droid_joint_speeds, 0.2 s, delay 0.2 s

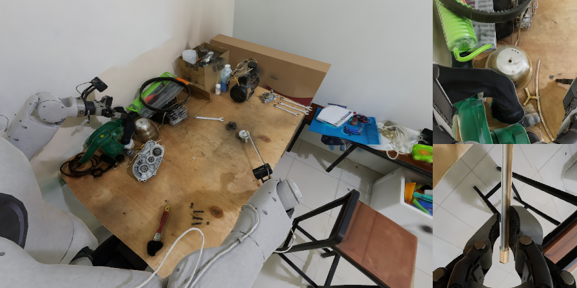R joints -18 -33 6 -49 -56 -33 21, 557 -540 76, 49 -5 -87, 70 -58 42, 10. L joints 89 -85 -93 -126 77 -7 -63, 460 234 222, 81 -15 -56, -17 -99 1, 121. Camera 190 -482 770, 50 34 -79, 56 -83 0

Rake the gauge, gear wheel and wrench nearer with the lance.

[0.07, -0.25, -0.08, 0.24, -0.30, 0.26, -0.08, 1.00, 0.00, 0.00, 0.00, 0.00, 0.00, 0.00, 0.00, 0.00]
